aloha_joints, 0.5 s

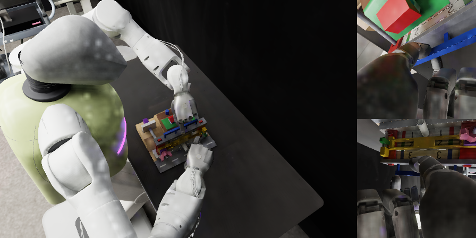R joints 27 -78 30 113 -123 -33 3, 387 -186 152, 43 53 -73, -75 -24 -61, 26, tips -42 -75 199, -38 -108 198, -20 -74 103, 1 -77 96, 20 -84 87. L joints 110 -11 -41 80 -102 -12 34, 387 -67 142, -3 -5 -100, 5 -100 4, 8, tips -40 84 194, -39 99 193, -20 74 102, 0 76 96, 18 82 86. Camera 68 -598 1023, 30 52 -80, 86 -50 0
[1.917, -0.197, -0.720, 1.399, -1.785, -0.202, 0.598, 0.08, -0.040, 0.084, 0.194, -0.039, 0.099, 0.193, -0.020, 0.074, 0.102, 0.000, 0.076, 0.096, 0.018, 0.082, 0.086, 0.472, -1.365, 0.520, 1.973, -2.151, -0.580, 0.045, 0.28, -0.042, -0.075, 0.199, -0.038, -0.108, 0.198, -0.020, -0.074, 0.103, 0.001, -0.077, 0.096, 0.020, -0.084, 0.087]

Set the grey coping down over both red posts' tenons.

[1.917, -0.197, -0.720, 1.399, -1.785, -0.202, 0.598, 0.15, -0.042, 0.082, 0.195, -0.039, 0.101, 0.195, -0.020, 0.074, 0.102, 0.000, 0.076, 0.096, 0.018, 0.082, 0.086, 0.471, -1.365, 0.521, 1.973, -2.150, -0.580, 0.046, 0.30, -0.041, -0.075, 0.199, -0.038, -0.107, 0.197, -0.020, -0.074, 0.103, 0.001, -0.077, 0.096, 0.020, -0.084, 0.087]
